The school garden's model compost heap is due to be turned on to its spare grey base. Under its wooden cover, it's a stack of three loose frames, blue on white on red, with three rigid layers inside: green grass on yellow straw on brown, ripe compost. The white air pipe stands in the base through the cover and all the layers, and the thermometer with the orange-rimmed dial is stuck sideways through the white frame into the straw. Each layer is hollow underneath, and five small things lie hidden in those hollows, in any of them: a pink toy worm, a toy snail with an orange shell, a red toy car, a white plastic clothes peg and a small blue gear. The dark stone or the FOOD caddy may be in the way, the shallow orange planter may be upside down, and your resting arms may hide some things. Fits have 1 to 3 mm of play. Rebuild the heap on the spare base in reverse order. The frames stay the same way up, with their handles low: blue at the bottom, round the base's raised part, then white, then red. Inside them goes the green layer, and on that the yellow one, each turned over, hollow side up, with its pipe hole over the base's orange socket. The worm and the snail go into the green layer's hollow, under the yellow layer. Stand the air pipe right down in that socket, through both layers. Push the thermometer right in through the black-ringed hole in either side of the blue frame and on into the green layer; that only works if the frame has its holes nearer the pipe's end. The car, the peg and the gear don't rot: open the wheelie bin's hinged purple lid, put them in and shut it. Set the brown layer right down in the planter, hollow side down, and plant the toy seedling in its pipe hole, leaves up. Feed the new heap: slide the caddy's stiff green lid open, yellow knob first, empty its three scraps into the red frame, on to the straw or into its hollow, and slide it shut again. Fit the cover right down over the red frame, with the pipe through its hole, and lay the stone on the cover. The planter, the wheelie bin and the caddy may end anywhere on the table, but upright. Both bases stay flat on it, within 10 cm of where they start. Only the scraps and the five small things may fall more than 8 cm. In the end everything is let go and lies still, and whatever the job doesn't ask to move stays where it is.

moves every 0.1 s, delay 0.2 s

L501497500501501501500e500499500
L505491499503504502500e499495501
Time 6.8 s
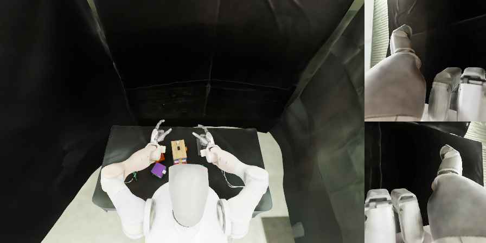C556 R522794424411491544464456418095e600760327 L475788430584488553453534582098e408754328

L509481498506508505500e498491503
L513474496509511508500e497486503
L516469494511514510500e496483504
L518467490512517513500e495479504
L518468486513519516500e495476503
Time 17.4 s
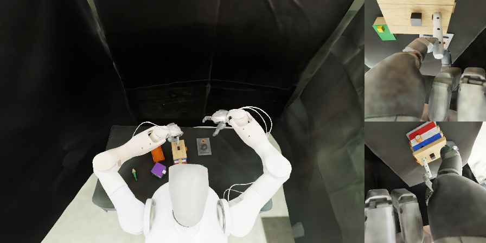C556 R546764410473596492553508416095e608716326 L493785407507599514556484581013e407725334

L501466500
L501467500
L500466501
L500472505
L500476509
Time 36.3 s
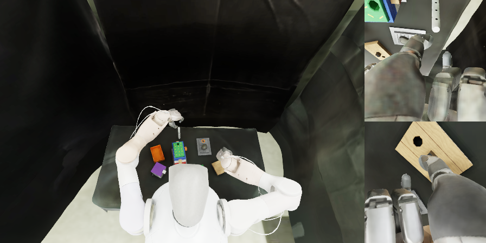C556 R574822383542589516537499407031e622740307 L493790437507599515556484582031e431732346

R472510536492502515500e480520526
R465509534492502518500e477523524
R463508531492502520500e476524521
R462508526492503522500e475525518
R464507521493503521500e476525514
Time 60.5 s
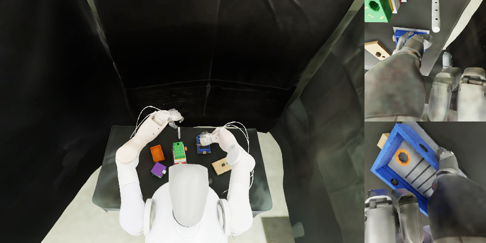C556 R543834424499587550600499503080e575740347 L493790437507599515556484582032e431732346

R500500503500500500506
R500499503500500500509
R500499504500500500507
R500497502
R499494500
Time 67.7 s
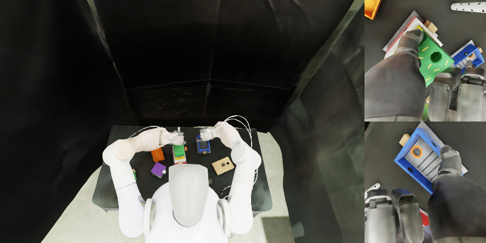C556 R543819426499587550600499503093e579728346 L492803409493586551598498518065e427709342

L504501498499500498490e499503500
L516503491496500492490e496510502
L531506483492500485490e493520503
L541505478488500479490e489530502
L545500476486500473490e486537500
L544492477486498469490e484542497
L537483483486495467490e482545492
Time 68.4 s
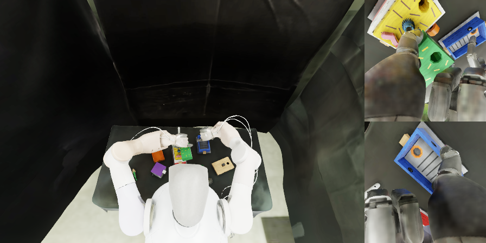C556 R543819426499587550600499503093e579728346 L509803399521591535593470521065e423720342

L524477491487493466490e481546488
L510472500489490465490e481545483
L495470509491488467490e481542479
L481474515493487470490e483538477
L470478518495486473490e484533476
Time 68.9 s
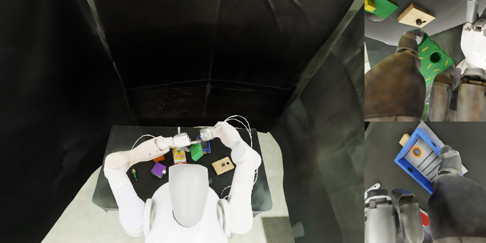C556 R543819426499587550600499503093e579728346 L520788396570568522555429544065e413742336

L465483517496486478490e486527476
L466488514498488484490e489520479
L471492511499491489490e492514484
L482496506499495493490e496507491
L493499502500498497490e498502497
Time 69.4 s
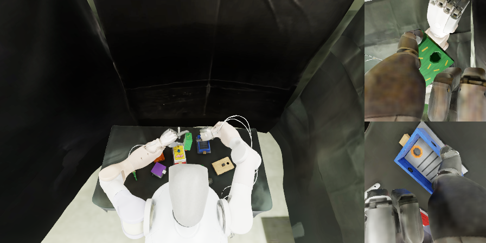C556 R543819426499587550600499503093e579728346 L503778406584541536515419557065e406756326

hold
hold
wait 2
R500501498499501502500e504500499
R500501492497504506500e512501496
R499500484494508511500e523502492
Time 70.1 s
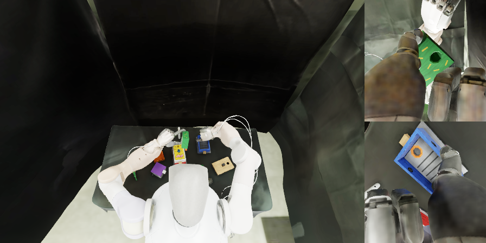C556 R543819426498587550600500503093e582728345 L502778406584539537512419558065e405757324

R498495479491512516500e533503488
R497486476490513520500e540504482
R496474477491514523500e544504476
R497462478492514524500e546504470
R499449480493513524500e546504465
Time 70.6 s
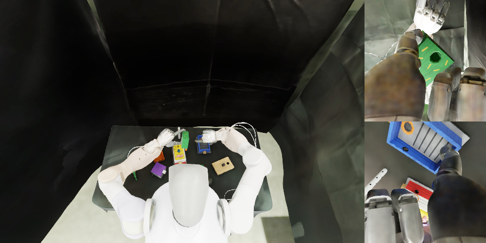C556 R539813414478589539593531480093e597730336 L502778406584539538511419558065e405757324

R504439483495512523500e543504461
R508434483497510521500e539504458
R511434482500508518500e533503458
R513439482501506514500e526501460
R513449483501505511500e519501466
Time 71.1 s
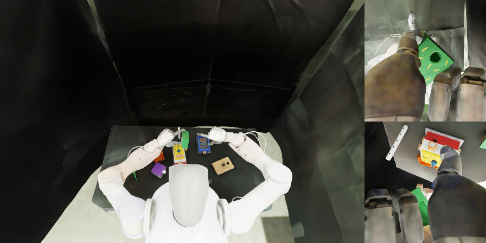C556 R540780404451577541567563462093e617732317 L502778406584539538511419558065e405757324

R510462485502503508500e514501473
R506479491502502504500e507500484
R503493497e502500495
hold
hold
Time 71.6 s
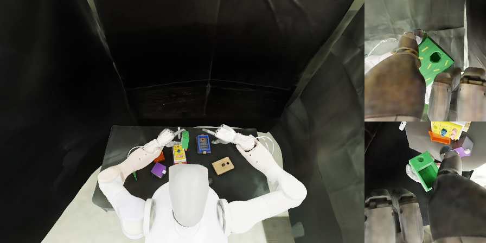C556 R543763398444569546557572461093e624732304 L502778406584539538511419558065e405757324

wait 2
R497501500499499501500e499501502
R490504499499499503500e498504505
R481506497499498506500e496509508
R473508495498497510500e494514511
R468510494497498513500e492519512
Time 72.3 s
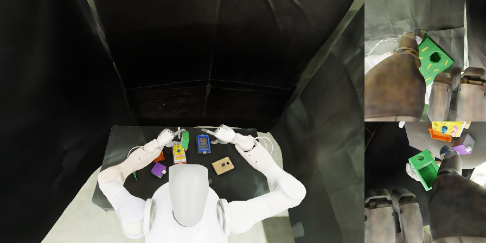C556 R539764397441567545554574461093e623735306 L502778406584539538511419558065e405757324

R466511492496498516500e490525512
R466511490495499519500e489530510
R469511491494501520500e488533506
R474510491493503521500e488535502
R480508493492505521500e488535498
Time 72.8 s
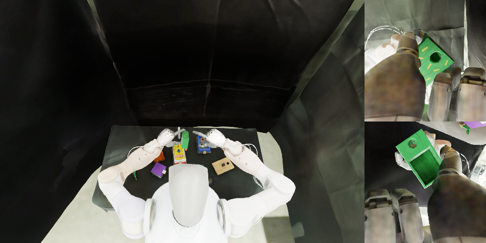C556 R521769394421547540529585457093e618748311 L502778406584539538511419558065e405757324

R487509494492505520500e488534494
R493509496492506518500e489531491
R498508498493507515500e491525490
R500507498494505512500e493519491
R501504499496503507500e496511495
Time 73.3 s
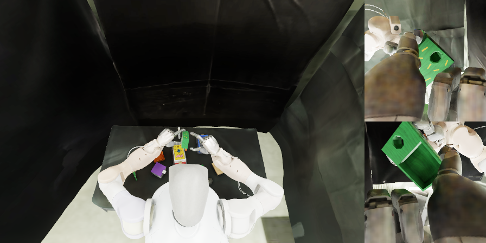C556 R515772392414522545493583445093e613763309 L502778406584539538511419558065e405757324

Re499504498
hold
hold
hold
hold
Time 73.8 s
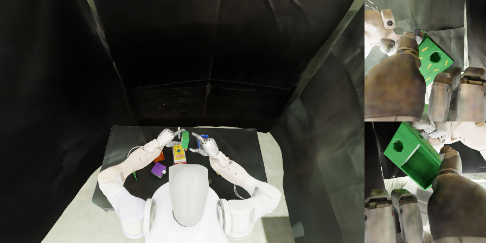C556 R515773391414519547486581442093e611768307 L502778406584539538511419558065e405757324

R496500501501499500500
R492500502
R494500502
R496501502e493512495
R495501503e492515494
R494502502
R495501502
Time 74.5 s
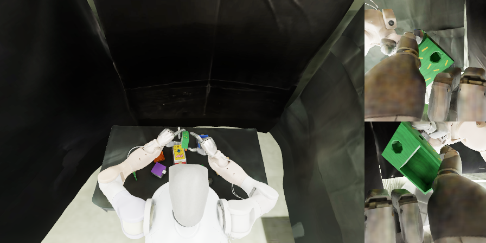C556 R512774393413518546487581443093e608771307 L502778406584539538511419558065e405757324

R496501502
R496500502e493511496
R496500502e492512495
R496502501
R497501502
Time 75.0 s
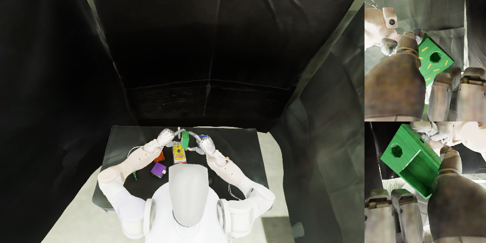C556 R509774394413518546487581443093e605775307 L502778406584539538511419558065e405757324

R497501502
R496501501e493509497
R496501501e492510495
R496501501
R497500502
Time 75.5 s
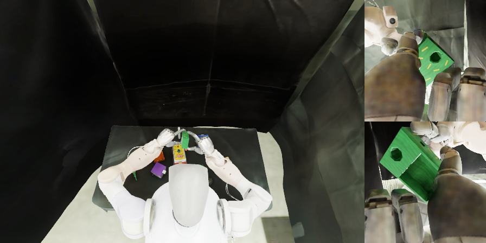C556 R508775395413518546487581443093e602778306 L502778406584539538511419558065e405757324

R497501502
R496501502
R497500501e493508497
R499500501500499500460e495507496
R500501500500499500460
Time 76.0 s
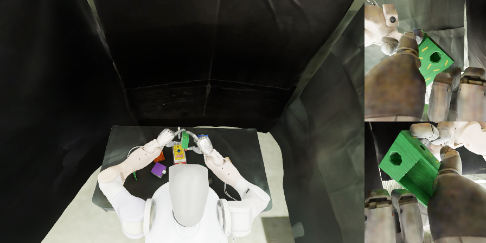C556 R506775396413518546487581443093e600780306 L502778406584539538511419558065e405757324

R500500500500500500460
R500500500500500500460
R500500500500500500460
R500500500500500500460
hold
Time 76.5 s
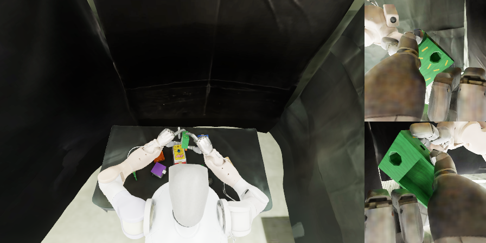C556 R506775396413518545487581443066e599781306 L502778406584539538512419558065e405757324

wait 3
L500499500500500500514
L500499500500500500506
L500498501500500500512
L500498501500500500508
L500497501500500500512
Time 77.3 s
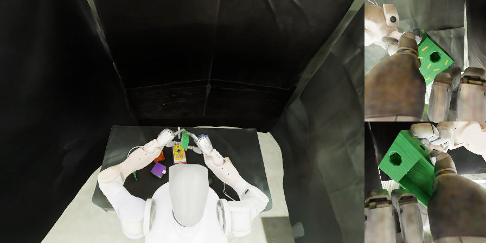C556 R506775396413518545487581443066e599781306 L502778406584539538511419558069e405757324

L500497502500500500509e501506497
L498497500500500500505e499507495
L495498498
L494498497
L494498497
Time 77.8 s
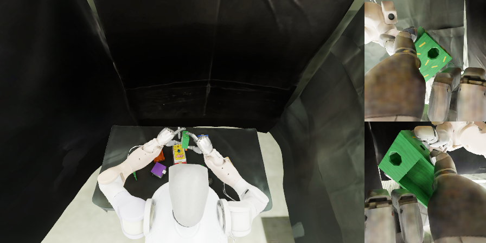C556 R506775396413518546487581443066e599781306 L501776407584538538511419558081e405758323

L495499497
L496499498
L497499498
L497499498
L497499498e498504495
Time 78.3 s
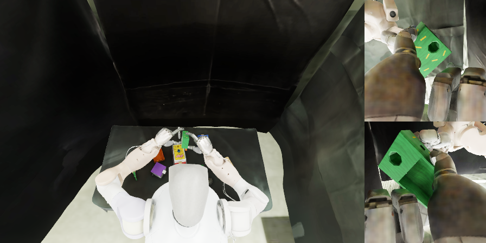C556 R506775396413518546487581443066e599781306 L498775406584538538511419558081e403758321

L497499498e498505494
L497500498
L496500498
L497500498
L497499498
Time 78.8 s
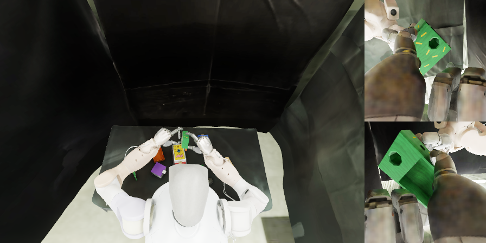C556 R506775396413518546487581443066e599781306 L496774405584538538511419558081e402758320

L497499498
L496499498
L496499498
L497499498
L498500498
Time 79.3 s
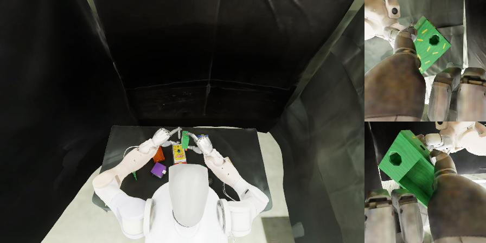C556 R506775396413518545487581443066e599781306 L494773404584538538511419558081e401758319

hold
hold
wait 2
R501497497500499499490e505496501
R503491490500496497490e516484504
R508486482500493496490e528469506
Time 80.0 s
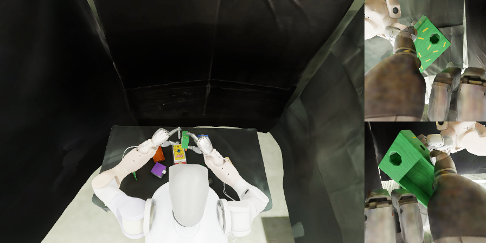C556 R506775395412519545488581443066e602778306 L494773404584538538511419558081e400757318

R516485476499491495490e536457503
R524487473496493494490e539450496
R530490475493496494490e537448488
R532494480492499495490e529454483
R528494485493501497490e521464482
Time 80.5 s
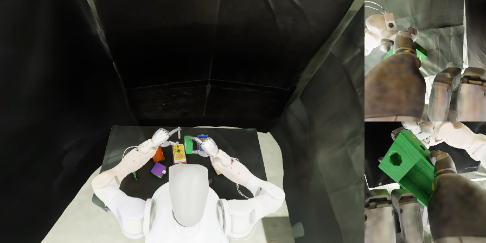C556 R515768381410529531503577436066e616760304 L494773404584538538511419558081e400757318

R518496491496502499490e512478487
R508498497e504491495
R502499500
hold
hold
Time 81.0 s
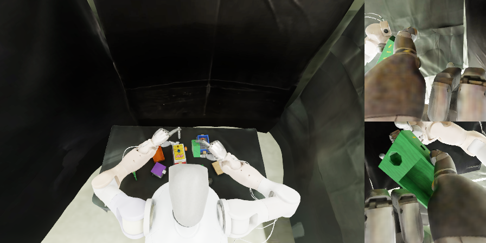C556 R522767377411533530504573431066e623748300 L494773404584538538511419558081e400757318

hold
R499502502500499499490e499500502
R496510505503498496490e496503508
R491520509507496492490e492505516
R487529512510493487490e488506524
R484537515512491483490e484505530
R483545517514488479490e479502536
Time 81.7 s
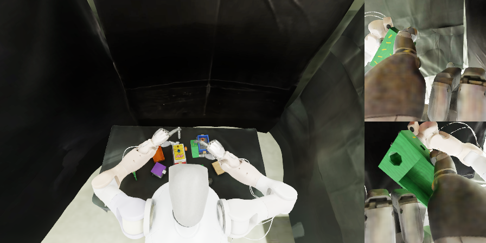C556 R520776380414542528518577439066e620749306 L494773404584538538511419558081e400757318

R486551520516486474490e475496539
R493552525517485470490e472490540
R502550531518485466490e469484539
R513542537520485464490e468478537
R525531545520486464490e468474533
